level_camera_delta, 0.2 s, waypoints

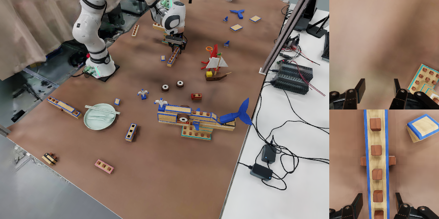R 85 883 1157, 0 100 0, -93 0 37, 59. L 187 654 1471, 0 100 1, -3 1 -100, 52. Camera 901, -1 82 57, 100 1 0

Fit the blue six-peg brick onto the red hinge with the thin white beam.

R500500500500500500500 L500500500500500500501
